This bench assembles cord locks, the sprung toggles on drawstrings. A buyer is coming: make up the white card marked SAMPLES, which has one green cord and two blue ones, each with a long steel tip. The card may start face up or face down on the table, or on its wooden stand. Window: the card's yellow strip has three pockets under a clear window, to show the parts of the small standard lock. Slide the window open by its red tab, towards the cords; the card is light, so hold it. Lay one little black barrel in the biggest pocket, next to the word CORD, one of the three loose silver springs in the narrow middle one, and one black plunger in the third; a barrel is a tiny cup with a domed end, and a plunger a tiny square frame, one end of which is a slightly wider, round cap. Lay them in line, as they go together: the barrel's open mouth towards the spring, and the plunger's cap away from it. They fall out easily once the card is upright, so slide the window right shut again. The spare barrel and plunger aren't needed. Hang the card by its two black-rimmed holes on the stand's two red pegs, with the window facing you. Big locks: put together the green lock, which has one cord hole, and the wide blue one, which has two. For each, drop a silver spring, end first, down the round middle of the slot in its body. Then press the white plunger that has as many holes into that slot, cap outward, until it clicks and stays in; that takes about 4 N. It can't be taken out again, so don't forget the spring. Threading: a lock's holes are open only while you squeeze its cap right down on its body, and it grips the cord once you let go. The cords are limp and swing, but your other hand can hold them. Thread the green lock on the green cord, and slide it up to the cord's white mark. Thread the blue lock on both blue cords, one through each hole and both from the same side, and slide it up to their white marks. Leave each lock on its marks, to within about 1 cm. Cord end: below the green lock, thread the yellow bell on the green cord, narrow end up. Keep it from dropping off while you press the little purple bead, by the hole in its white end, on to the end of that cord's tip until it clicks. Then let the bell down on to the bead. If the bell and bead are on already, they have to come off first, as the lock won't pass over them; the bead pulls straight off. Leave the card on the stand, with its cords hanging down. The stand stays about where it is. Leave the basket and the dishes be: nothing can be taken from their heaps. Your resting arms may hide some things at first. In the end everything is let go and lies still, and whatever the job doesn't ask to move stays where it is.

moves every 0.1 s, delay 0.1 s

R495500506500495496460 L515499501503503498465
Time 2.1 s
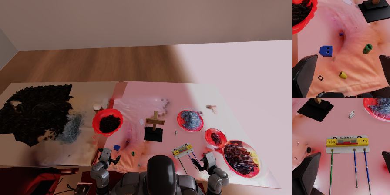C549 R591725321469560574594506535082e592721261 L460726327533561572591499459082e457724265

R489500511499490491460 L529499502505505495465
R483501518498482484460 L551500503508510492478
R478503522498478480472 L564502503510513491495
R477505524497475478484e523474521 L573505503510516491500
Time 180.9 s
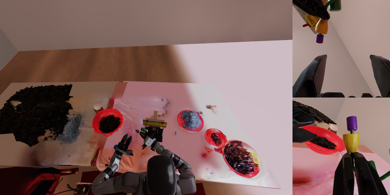C549 R497721360424495565559453565004e570729306 L479724357539474588443569545057e447713278

R500497494523499488497 L484512497488484485500
R500497495523500488497 L484512496488484485500
R500498496522500487497 L484513496488485485500
R501499497521501486497 L485513496487485485500
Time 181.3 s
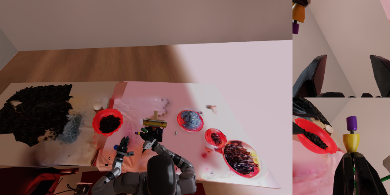C549 R497720359422489562550429550004e573727307 L473729355517484597450583523057e448715274

R502500497520501485497 L485514496487485485500
R502500498520502484497 L485514495487484484500
R502500499520502484497 L484515494487484484500
R502500500519503483497 L485514494487485485500
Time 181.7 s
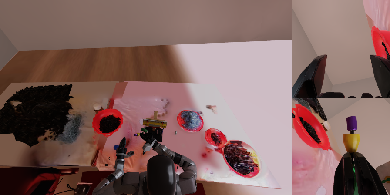C549 R498720358421491560534411531004e575724309 L467734354497498600465594500057e450716272

R503501501518503483497 L485515494486485485500
R503501501518504482497 L485515494486485485500
R504503502517504481497 L485516494485485485500
R504502503517504481497 L486516494485486486500
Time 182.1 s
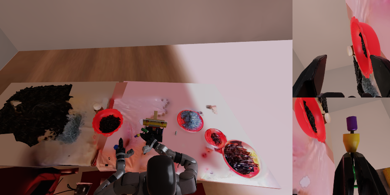C549 R499721358421496561514402511004e577721312 L462739353480518596483596479057e451718271

R505503504516504480497 L487517494482489487500
R505503505515505480497 L487517494480491488500
R506504506514505480497 L490516495478497492500
R506504507514505480497 L492515496477501495500
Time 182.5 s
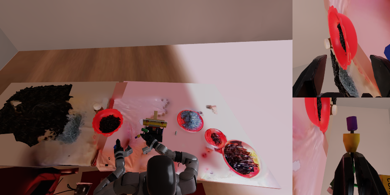C549 R500723359423505564489401495004e577718314 L457745351474543587499590456057e449715273

R506504508514505479497 L495514497477506497500
R506504508514505479497 L497514498477508498500
R507505509513505479497 L497514498477510499500
R508506510513504479497 L497513498477510500500
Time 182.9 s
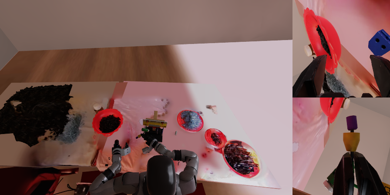C549 R501726361428516568463409482004e576714318 L456750350482566573496574433057e446708277

R507506511512504479497 L496512498477510500500
R508507513512504478497 L496513498477510500500
R508507513512504478497 L495513497477510500500
R507507513512503478497e495493506 L495515496476511500500
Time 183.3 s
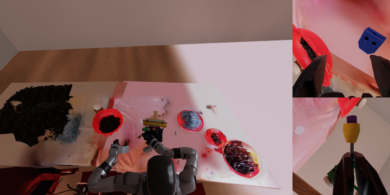C549 R503729363436526572439426472004e575710321 L455752350490582557485555418057e444702283

R507509512512502478497e494494505 L494517493475511500500
R507508514512502478497 L493517492474510501500
R506506515513501478496 L492518490474510501500
R507508515512501477497 L492519490474510501500
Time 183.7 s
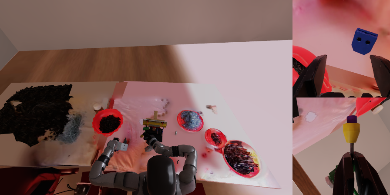C549 R504732366445533576422449465004e573707323 L455755350497594534473532409057e446702291

R508510515512500477497 L490518489474510502500
R508511515512500478497 L490517490475510502500
R508511517513499478496 L490514491480508503500
R508510518513498478497 L490511491485506503500
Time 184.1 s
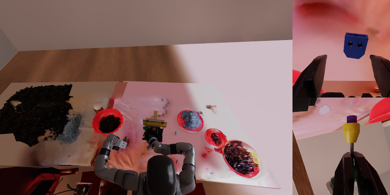C549 R506737370453537580412476459004e569704325 L454759349501600509461509408057e449706300

R507510516511498483496 L492507492491503503500
R506512513508499487497 L495503495495501502500
R504508510505500493497 L497502497
R503505507503501497496
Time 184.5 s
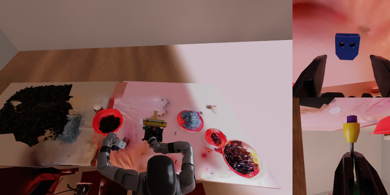C549 R507742372457539581411496454004e567703326 L452761347499600502458501409057e450706303

R503501506 Le499493502
R502499505 Le499493502
R502498504 L500501498
R501498504
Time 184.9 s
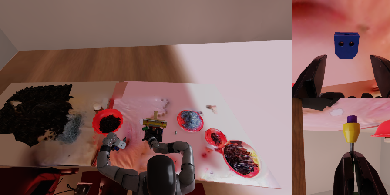C549 R507743373457539582411497455004e566704326 L452761347498600501457500410057e450705304

R501498504
R501498504 L498499500
R501498503 L498499500
R501498503
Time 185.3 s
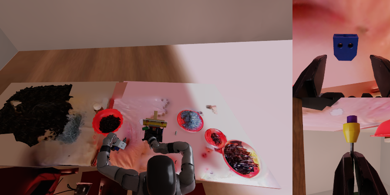C549 R507743373457539582411497455004e566704326 L452761347498600501457500410057e450705304

R501498503
R501498503
R501498503
R501498503
R501498503
R501498502
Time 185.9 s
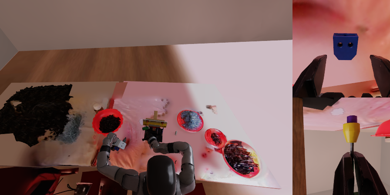C549 R507743373458538582411497455004e566704326 L452761347498600501458500409057e450705304

R500498502
R500498502
R501498502
R501498502
R500498502
R501498502
R501498502501500501518
R501498502501500501518
R501498503501500501513
R502497503
